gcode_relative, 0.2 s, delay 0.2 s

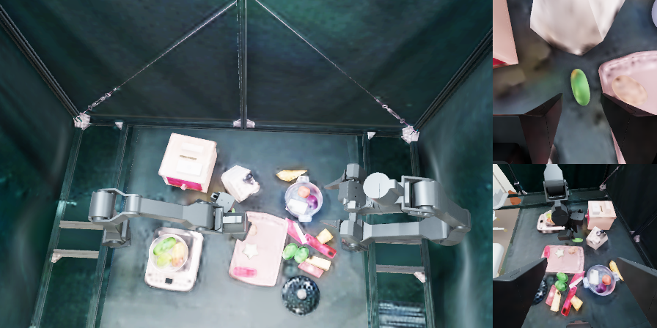R 23 -239 345, 12 76 -64, 99 -17 -1, 86. L 57 30 62, 34 -20 -92, -41 -91 4, 47. Camera -272 -47 1349, 37 1 -93, 2 -100 -1

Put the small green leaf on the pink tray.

T2 G91 G1 X3.8 Y-2.7 Z-14.4 A-0.3 B1.2 C3.2 S48.9
